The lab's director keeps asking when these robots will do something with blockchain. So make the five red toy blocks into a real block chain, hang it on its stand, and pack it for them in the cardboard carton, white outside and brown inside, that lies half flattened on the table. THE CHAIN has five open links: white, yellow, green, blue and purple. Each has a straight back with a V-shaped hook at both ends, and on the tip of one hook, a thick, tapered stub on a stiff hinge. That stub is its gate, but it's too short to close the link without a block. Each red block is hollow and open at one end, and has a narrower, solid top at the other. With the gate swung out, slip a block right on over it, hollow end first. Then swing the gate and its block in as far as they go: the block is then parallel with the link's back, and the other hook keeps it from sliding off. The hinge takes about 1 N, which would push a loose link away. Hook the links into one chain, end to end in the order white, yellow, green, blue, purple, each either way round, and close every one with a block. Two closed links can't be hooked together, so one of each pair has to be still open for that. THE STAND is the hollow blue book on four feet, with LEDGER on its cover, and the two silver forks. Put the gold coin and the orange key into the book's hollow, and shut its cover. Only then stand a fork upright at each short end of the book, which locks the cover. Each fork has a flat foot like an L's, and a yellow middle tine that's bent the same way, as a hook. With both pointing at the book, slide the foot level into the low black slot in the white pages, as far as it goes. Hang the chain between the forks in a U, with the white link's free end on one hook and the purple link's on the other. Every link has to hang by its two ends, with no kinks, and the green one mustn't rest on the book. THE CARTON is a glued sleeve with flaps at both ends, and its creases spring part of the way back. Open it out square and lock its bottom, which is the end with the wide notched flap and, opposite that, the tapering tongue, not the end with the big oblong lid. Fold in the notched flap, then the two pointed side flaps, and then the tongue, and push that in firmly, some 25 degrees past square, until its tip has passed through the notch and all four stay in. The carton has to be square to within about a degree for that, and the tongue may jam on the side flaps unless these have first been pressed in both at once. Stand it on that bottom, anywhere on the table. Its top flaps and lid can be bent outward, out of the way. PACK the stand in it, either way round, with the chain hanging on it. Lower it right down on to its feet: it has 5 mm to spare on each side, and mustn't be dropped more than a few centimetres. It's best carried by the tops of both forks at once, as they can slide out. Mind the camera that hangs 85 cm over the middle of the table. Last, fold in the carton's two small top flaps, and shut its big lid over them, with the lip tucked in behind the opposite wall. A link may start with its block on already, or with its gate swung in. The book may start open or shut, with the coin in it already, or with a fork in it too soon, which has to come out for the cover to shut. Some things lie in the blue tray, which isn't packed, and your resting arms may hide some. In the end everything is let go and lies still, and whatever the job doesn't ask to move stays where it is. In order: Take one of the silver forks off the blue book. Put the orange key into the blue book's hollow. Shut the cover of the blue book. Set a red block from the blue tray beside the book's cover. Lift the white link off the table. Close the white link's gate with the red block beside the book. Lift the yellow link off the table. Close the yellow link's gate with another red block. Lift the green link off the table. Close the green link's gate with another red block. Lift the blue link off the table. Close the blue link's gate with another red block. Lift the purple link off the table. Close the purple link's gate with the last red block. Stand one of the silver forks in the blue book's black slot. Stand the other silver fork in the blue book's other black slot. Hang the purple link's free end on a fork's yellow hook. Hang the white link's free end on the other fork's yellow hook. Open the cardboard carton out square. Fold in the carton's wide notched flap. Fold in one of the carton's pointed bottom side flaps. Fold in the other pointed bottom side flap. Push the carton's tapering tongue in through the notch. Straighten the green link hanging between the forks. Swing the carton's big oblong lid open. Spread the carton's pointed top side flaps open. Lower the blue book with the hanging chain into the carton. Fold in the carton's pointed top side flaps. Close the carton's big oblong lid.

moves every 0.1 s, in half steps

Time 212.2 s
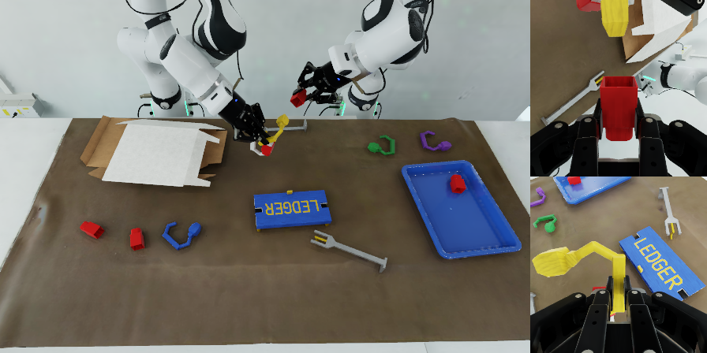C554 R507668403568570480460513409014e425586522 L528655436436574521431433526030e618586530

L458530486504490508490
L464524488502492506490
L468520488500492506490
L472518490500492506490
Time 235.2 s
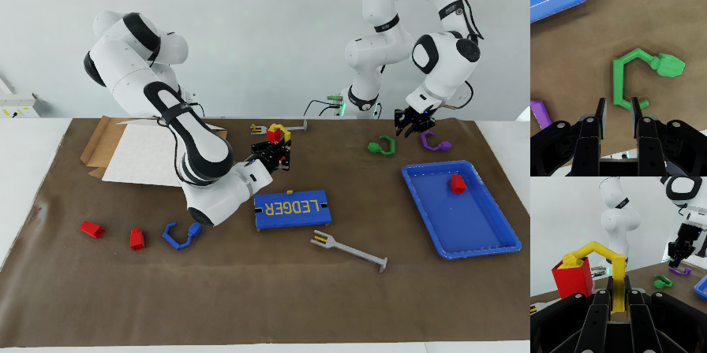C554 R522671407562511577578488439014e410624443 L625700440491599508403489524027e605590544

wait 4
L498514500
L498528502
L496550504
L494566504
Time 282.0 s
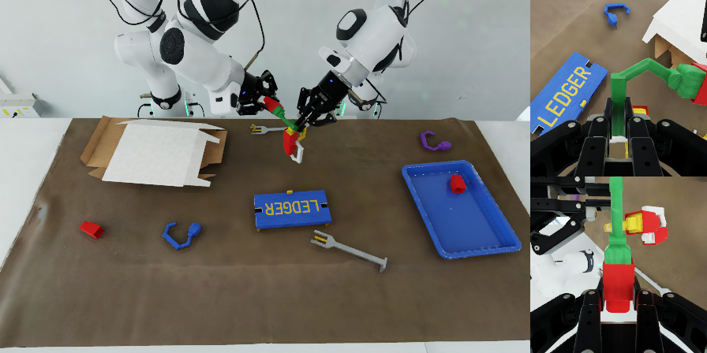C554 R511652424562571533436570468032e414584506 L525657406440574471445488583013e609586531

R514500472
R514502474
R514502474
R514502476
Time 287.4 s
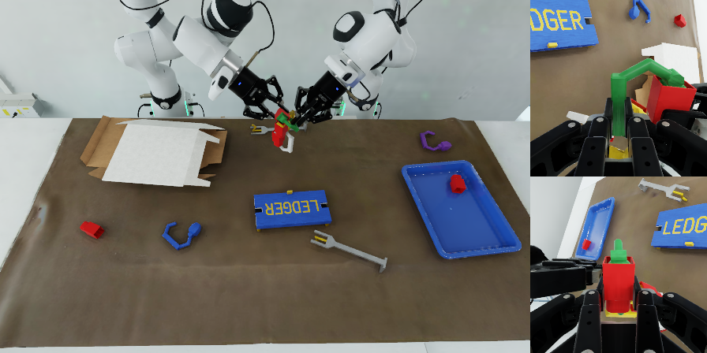C554 R518656417578556471437571468032e411584527 L525663415436571472423438519013e609588538

R494490514496502496490 L486486526504494504490
R494490514496502496490 L486486526504494504490
R494490514496502496490 L486486526504494504490
R494490514496502496490 L486486526504496504490
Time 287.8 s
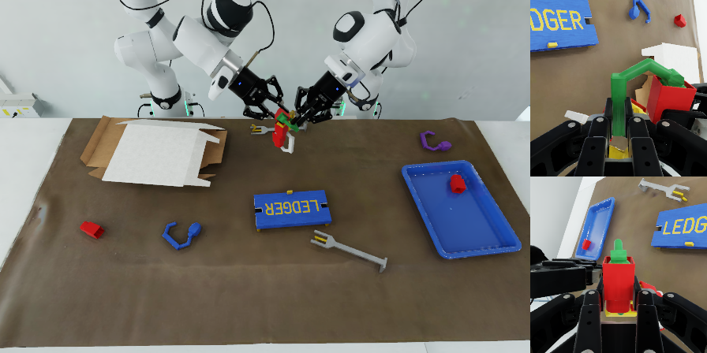C554 R518656417578556471437571468032e411584527 L525663415436571472423438519013e609588538

R494490514496502496490 L486486526504496504490
R494490514496502496490 L486486526504496504490
R494490514496502496490 L486486526504496504490
R494490514496502496490 L486486526504496504490
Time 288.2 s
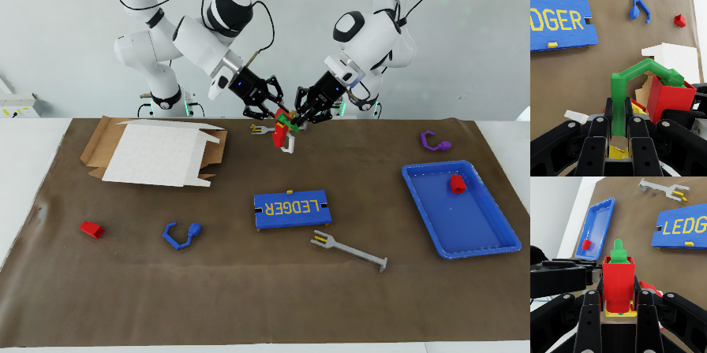C554 R518656417578556471437571468032e411584527 L525663415436571472423438519013e609588538

R494490514496502496490 L486486526504496504490
R494490514496502496490 L486486526504496504490
R494490514496502496490 L486486526504496504490
R494490514496502496490 L486486526504496504490
R494490514496502496490 L486486526504496504490
R494490514496502496490 L486486526504496504490
R494490514496502496490 L486486526504496504490
R494490514496502496490 L486486526504496504490
R494490514496502496490 L486486526504496504490
R494490514496502496490 L486486526504496504490
R494490514496502496490 L486486526504496504490
R494490514496502496490 L486486526504496504490
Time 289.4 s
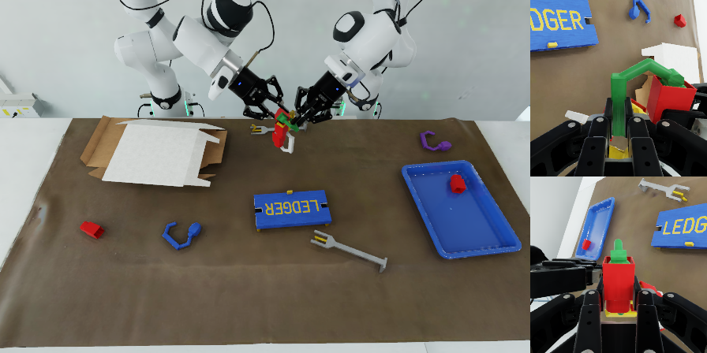C554 R518656417578556471437571468032e411584527 L525663415436571472423438519013e609588538

R494490514496502496525 L486486526504496504490
R494490514496502496525 L486486526504496504490
R494490514496502496525 L486486526504496504490
R494492514496504496517 L490484522504494504490
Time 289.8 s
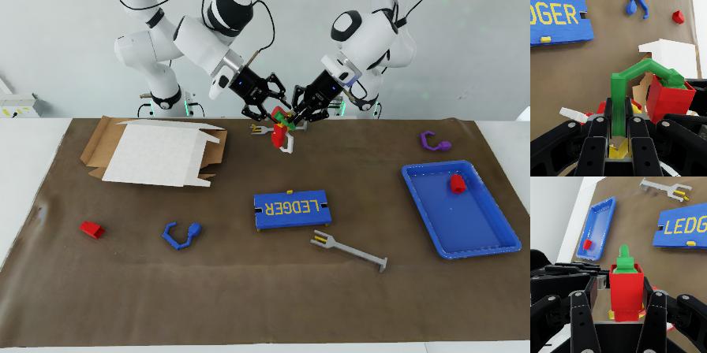C554 R519656417578556471437571468054e411584527 L522662417435571473424438518013e609588539

R490494512496504496500 L504484510502494502490
R494494514 L506492508
R494500514 L508498504
R494502514 L508504502
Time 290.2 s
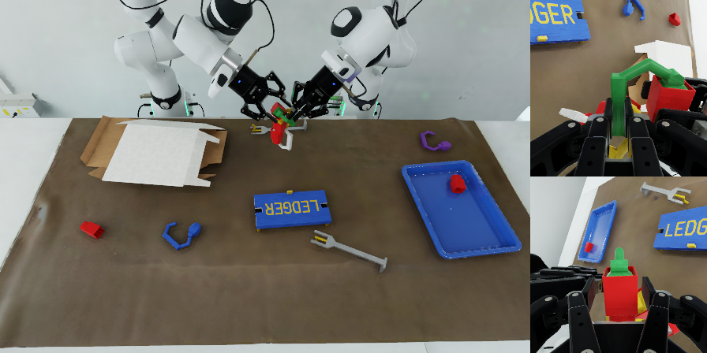C554 R518655417578554469438572469056e411584528 L522660418435571473425437517013e609589541

R494502512 L508504502
R494502512 L508504502
R494502512 L508504502
R494502512 L508504502
R494502512 L508504502
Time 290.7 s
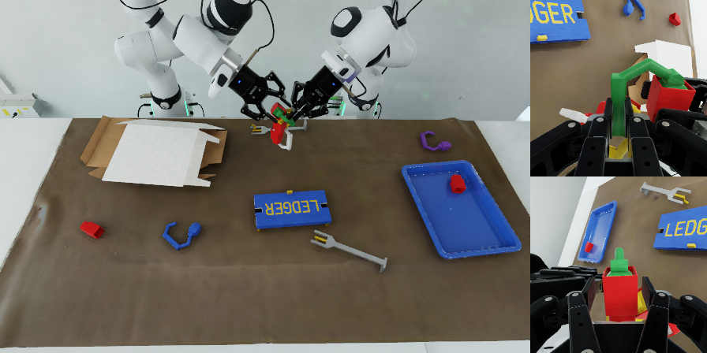C554 R518655417578554469438572469056e410584528 L522661418435571473425437517013e609589541

R494502512 L508504500
R482492514 L510502498
R472484516 L510500496
R450474518498498502500 L510500496
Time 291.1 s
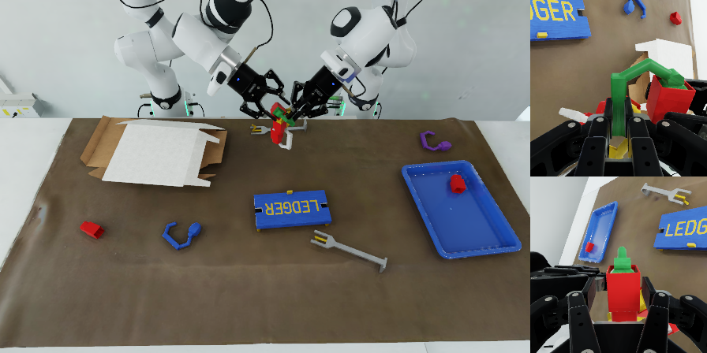C554 R517654419578553469438572467056e409585531 L522661419435571473424437516013e609589541

R432468520 L510500494
R408478508502496510472 L510500494
R392490494504494516472 L510498494
R410502490504496516473 L510498494
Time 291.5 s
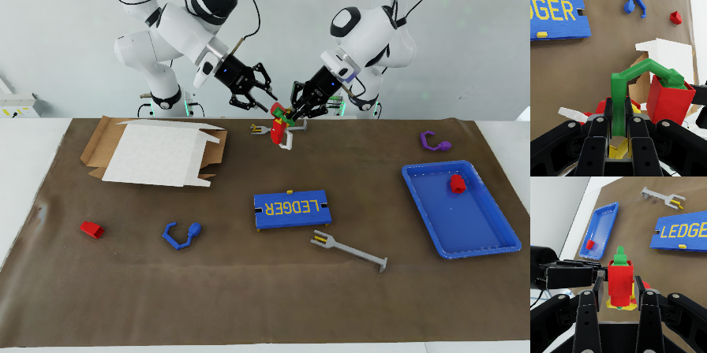C554 R508649420578555470438569464034e406586538 L522661419435571473424437516013e609589541

R416522472506496520490 L510498494
R422540458506494524500 L510498494
R422548448506492526500 L510498494
R422556436506492528500 L510498494
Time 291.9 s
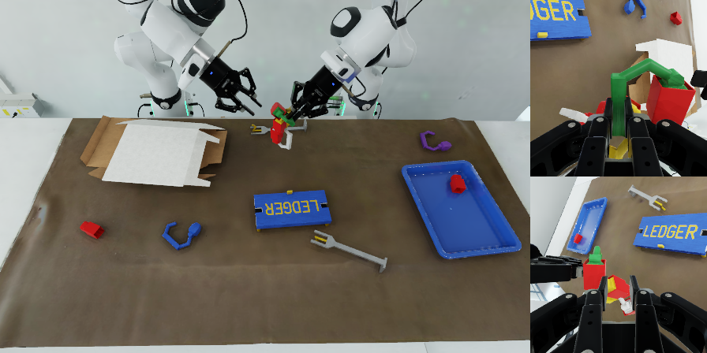C554 R498651416574561472433563461028e406587539 L522661419435571473424437516013e609589541

R426562428506490528500 L508498494
R430564418506488530500 L506500496
R450550428506490524500
R450550424506488524500 L500500498498506500490
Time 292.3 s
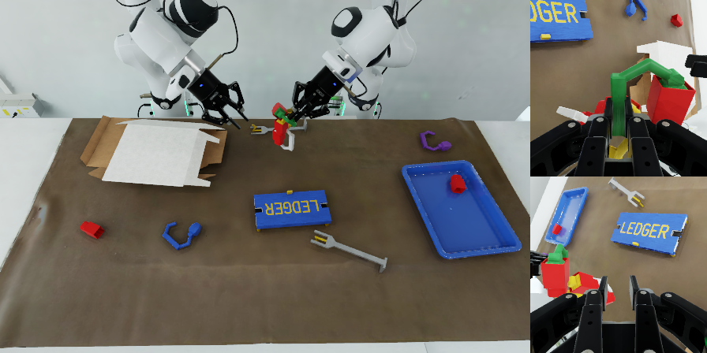C554 R489658409567570475427555459028e408585534 L523661418435571472424437516013e609589542

R446552422506486524500 L498498498496512500490
R436558416506484528500 L498498496494518502490
R446548428506488522500 L498496494492516502490
R444552424508488522500 L496494490492522504490
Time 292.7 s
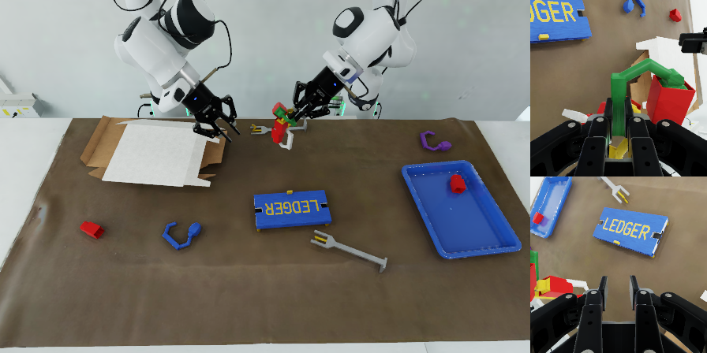C554 R483663402561576479425548455028e410584525 L523661419434571474425437520013e609589541

R438556422508486524500 L490494488490528504490
R428560416508484526500 L486492488488534504490
R440550428508488520500 L484492484492528504490
R438554426508488522500 L478494480492528506490
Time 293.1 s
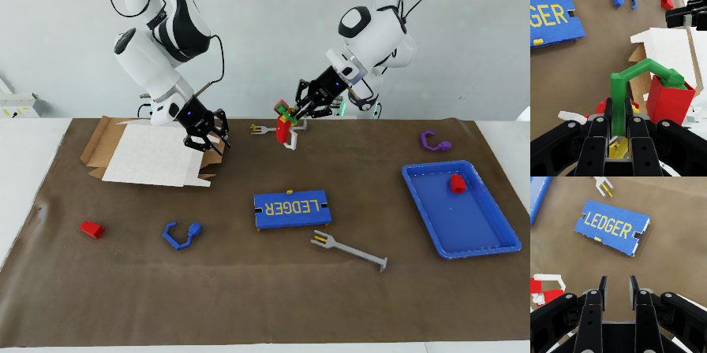C554 R476668394555582483423541451028e411583516 L524660419431570479428438531013e610589541

R434558424508486524500 L474498478490532506490
R426562418508484528500 L472502474490538506490
R436552430508488522500 L474504472492530506490
R434556428510488522500 L472506468492530508490
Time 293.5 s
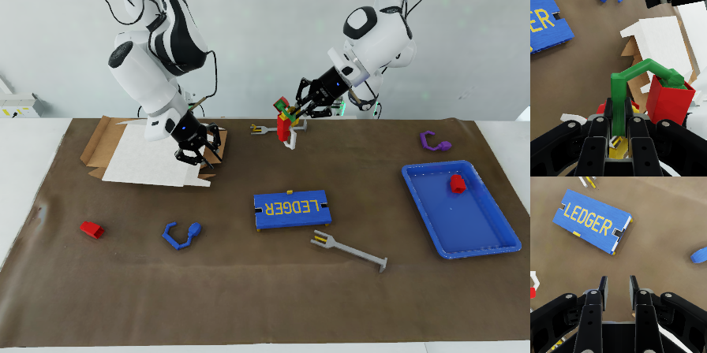C554 R470673386548587487423534446028e412583506 L524659419428568485433439543013e610588538

R428560426510486524500 L472506468490532508490
R420564418510484526500 L470504470490538508490
R430556430508488522500 L472504470492530508490
R428560426510486522500 L474506468492530508490
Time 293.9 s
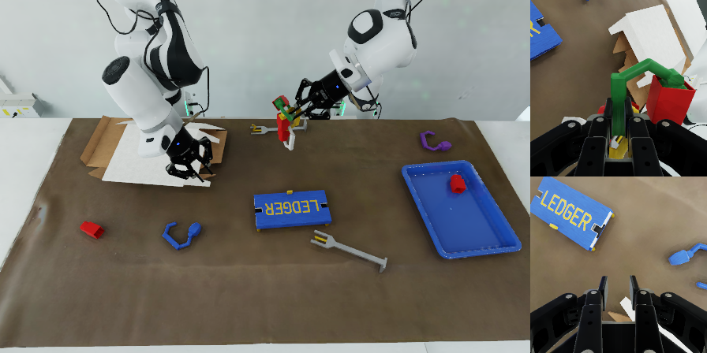C554 R463678379540591491424528442028e412585497 L522658419425566492442440555013e611587533

R424562426510486524500 L474508468490532508490
R416566420512484526500 L474508470488536510490
R426558432510488522500 L476508468490528508490
R424562428512486522500 L476510466490528508490
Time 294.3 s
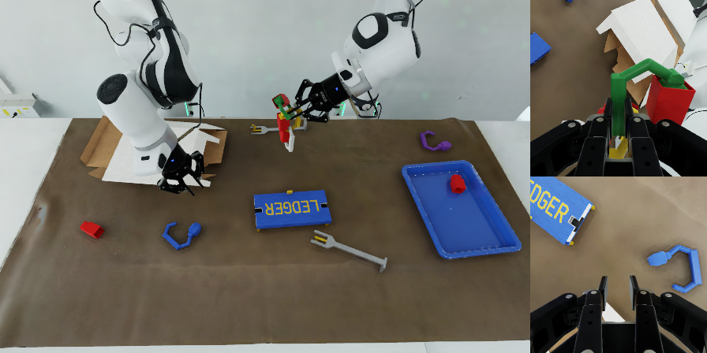C554 R457684371533594495426523437028e411588487 L521657418422563499451441565013e611586528

R418566426512486524500 L474510466488530510490
R410568420512484526500 L474510468486534510490
R422560432510488522500 L478512468490528510490
R418564428512488522500 L478512466490530510490
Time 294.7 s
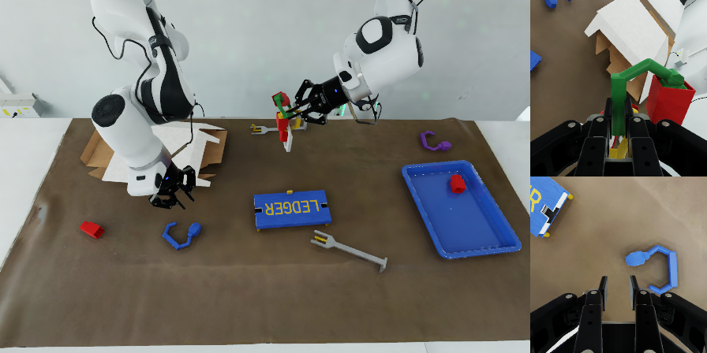C554 R450689364525597500429518432028e411592477 L520656418420560505462444574013e610585524

R414566428512486524500 L476512464488532512490
R408568426512486526500 L476512464486534514490
R406570422512486526500 L476514460484538516490
R410570424512486526500 L476516460482540518490
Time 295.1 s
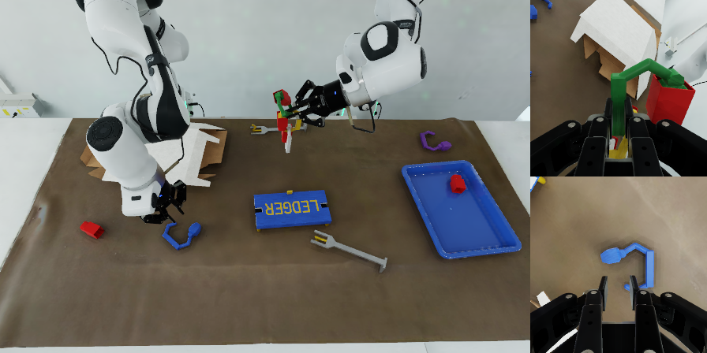C554 R443694356517599504432515428028e411597468 L519654417418556514478448582013e610585518

R422562436510488524500 L476518460486534516490
R436552452508494518500 L474518458484536518490
R448540468506498514500 L472516458482538520490
R452532480506498514500 L472516458478542524490
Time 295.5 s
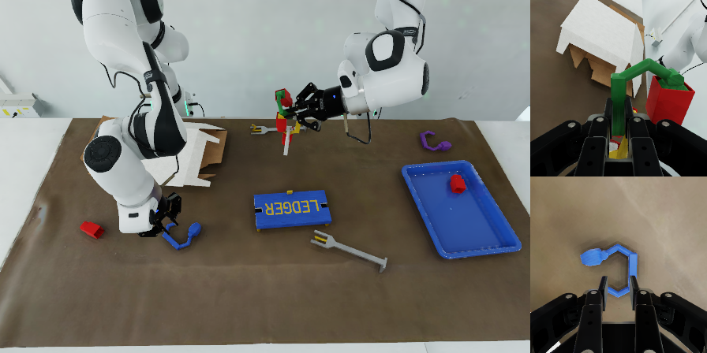C554 R440698351513599506434514426028e411602461 L518653416417551524497454589013e609585510

R452528486506498514500 L472516456478544528490
R454528488504500514500 L474518454478544530490
R454530488504500512500 L474520452478544532490
R454532490504500512500 L474522452478542534490
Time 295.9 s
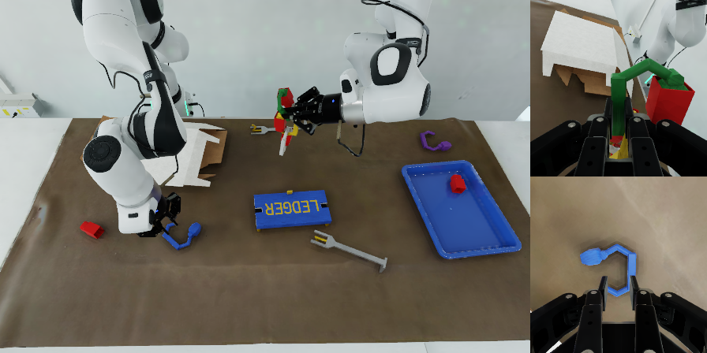C554 R440697350513599507435513425028e411602461 L516652415417543536522466591013e607586500

R454532490504500512500 L474522452478542534490
R454532490504500512500 L474522452478540536490
R454532490504500512500 L476522450478538538490
R454532490504500512500 L476524450478536540490
